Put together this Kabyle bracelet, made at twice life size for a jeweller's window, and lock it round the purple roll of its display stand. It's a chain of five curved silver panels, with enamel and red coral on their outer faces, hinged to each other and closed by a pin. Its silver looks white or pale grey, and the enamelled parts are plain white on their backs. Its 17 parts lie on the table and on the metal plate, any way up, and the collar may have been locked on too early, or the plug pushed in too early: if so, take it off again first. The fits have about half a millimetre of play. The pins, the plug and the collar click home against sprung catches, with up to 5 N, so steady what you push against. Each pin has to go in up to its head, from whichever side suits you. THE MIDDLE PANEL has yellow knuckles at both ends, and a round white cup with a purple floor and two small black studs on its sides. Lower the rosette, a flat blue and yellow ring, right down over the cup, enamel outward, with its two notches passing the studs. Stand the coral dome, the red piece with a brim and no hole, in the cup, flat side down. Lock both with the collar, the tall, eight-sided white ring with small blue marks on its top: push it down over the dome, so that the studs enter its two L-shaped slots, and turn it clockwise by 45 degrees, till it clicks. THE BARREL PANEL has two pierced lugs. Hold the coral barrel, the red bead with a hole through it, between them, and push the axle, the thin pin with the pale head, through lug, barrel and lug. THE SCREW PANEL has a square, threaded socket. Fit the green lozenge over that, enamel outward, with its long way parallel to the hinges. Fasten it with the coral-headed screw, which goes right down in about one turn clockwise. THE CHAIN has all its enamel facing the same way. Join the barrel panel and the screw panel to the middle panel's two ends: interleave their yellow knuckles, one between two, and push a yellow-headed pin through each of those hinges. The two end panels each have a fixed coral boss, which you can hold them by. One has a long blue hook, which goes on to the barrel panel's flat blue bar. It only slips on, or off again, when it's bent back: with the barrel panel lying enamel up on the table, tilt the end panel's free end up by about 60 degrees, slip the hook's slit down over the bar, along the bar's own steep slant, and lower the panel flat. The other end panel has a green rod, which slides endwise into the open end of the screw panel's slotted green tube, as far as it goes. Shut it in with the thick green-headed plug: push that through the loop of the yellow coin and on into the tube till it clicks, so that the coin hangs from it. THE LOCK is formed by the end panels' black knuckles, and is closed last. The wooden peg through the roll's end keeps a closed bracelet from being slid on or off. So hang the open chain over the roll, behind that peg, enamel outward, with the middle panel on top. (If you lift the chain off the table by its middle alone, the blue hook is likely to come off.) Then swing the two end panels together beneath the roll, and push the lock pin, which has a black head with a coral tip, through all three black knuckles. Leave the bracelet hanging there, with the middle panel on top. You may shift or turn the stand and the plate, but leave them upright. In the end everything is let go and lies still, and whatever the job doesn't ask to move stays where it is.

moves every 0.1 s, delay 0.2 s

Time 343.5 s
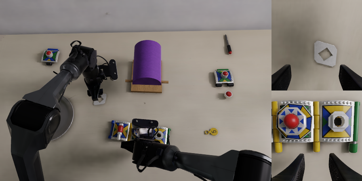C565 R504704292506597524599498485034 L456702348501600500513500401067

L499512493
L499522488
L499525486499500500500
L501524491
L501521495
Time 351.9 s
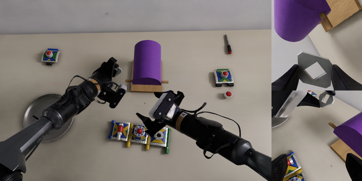C565 R504668319433549556561494579083 L477670350538556574446578468045

R504482483520483500500 L533481465513524497490
R503488487513488500500 L524488473508517498490
R503490486513488500500 L523490471508516498490
R504489484514488499500 L523490466508518497490
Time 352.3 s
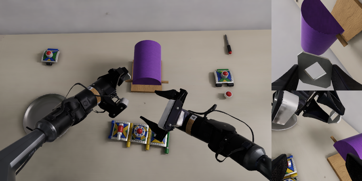C565 R505661315424538553548477585083 L485663341555545571443582493045

R503492485512489499500 L520493471506515498490
R503492483513489499500 L520492467506516497490
R504492481514488500500 L521492462507518497490
R504494483512490500500 L518494466506516497490
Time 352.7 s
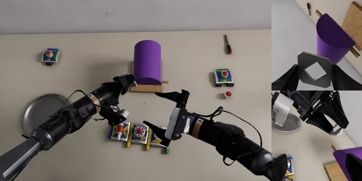C565 R506658311419532549538465586083 L490660334565539565443582508045

R503494480513489500500 L518495463506517498490
R504493478514488499500 L518495459506519498490
R503495480512489499500 L516497461505517498490
R503495478512489499500 L515497458505518497490
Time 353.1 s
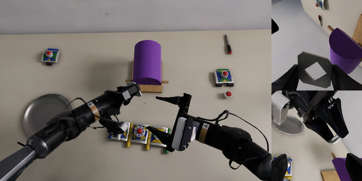C565 R508655305414525544529453583083 L494657324576532556448582524045

R504496476513488500500 L514497455505519497490
R504497477512489500500 L512498458505517498490
R504498475513489500500 L511499455505518498490
R504498474512489500500 L510500454504518498490
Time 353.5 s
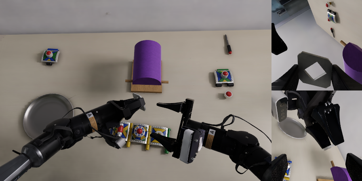C565 R509653299409520537518440578083 L498654312586527544455581537045

R504498475512489500500 L509500455504518498490
R503500482508492500500 L506501467502513498490
R502501484506494500500 L504502471501511499490
R502501486505495500500 L503503474501510499490
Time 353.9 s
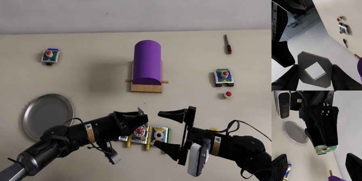C565 R510651292406516530510430571083 L500653301592523531464580548045

R502501486505495500500 L503503473500510499490
R502502487504495500500 L503503475500509499490
R502502489503495500500 L503503478500508499490
R502502490503496501500 L502504481499507499490
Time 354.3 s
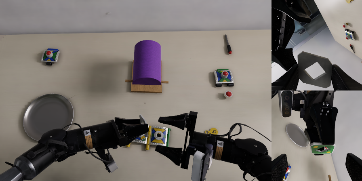C565 R511651289405515527507426567083 L501653295594522525468579553045

R502502490503496501500 L502504482499507499490
R501502491502497501500 L502504482499507499490
R501501491502497500500 L502503482500507499490
R501502493 L501503484500506499490
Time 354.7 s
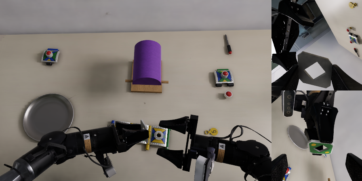C565 R511651287404514524505423564083 L501653292596521521471579554045

R501502494 L501503487499505500490
R501503496 L501504489499504500490
R501502497 L501504491498503500490
R501503497 L501503492498503499490
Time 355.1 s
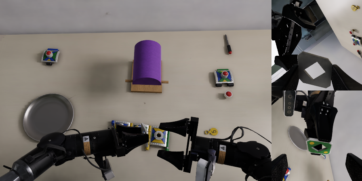C565 R511651286404514523504422563083 L501653290596521518472578556045

R500502497 L501503492498503499490
R500502497 L501504492498503500490
R500501498 L501503494
L501502496
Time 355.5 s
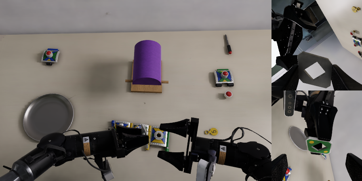C565 R511651285403514522504423563083 L501653289596520517474578556045

L501501498
L500501499
hold
hold
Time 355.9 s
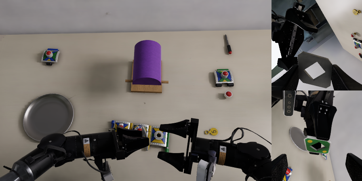C565 R511651285403514522504423563083 L501653288597520515474579556045

R495501502
R489501503
R485501505500500501500
R484500508
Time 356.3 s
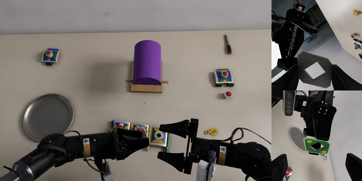C565 R510651284403513521503422563083 L501653288597521515474579556045

R489500509
R489499509500503501500
R489498509
R489498509
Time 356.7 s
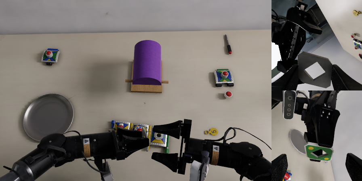C565 R507652284403512521504422563083 L501653288597521515474579556045

R492498508
R492498507
R491498507
R489499508500501501500
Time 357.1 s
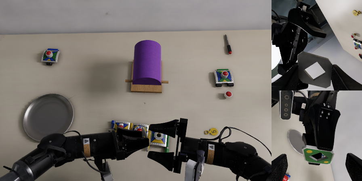C565 R504652285403512521504422563083 L501653288597521515474579556045

R490499508
R493498507
R495498506
R496497505
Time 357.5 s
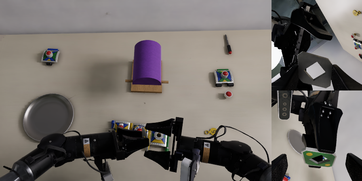C565 R502653286403512521504423564083 L501653288597521515474579556045

R497498505
R497498505
R497498505
R498498504
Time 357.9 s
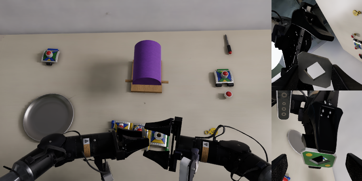C565 R501653287403512521505423563083 L501653288597521515474579556045

R499499502
hold
hold
hold
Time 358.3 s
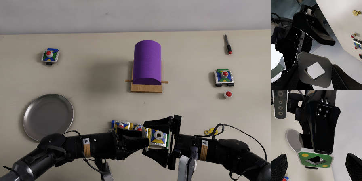C565 R501652288403512522505423563083 L501653288597521515474579556045

R500500500500500500460
R500500500500500500460
R500500500500500500460
R500500500500500500460
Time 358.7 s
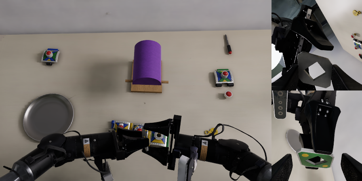C565 R501652288403512522505423563050 L501653288597521515474579556045

R500499500500501500460
R500499500500501501460
R500500500500500500460
hold
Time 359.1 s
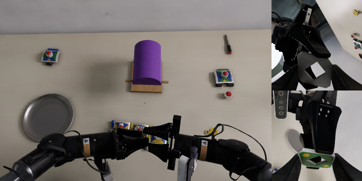C565 R501653288403512522505423563045 L501653288597521515474579556045

hold
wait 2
L501500500500500500522
L500500500500500500522
L500500499500500500518
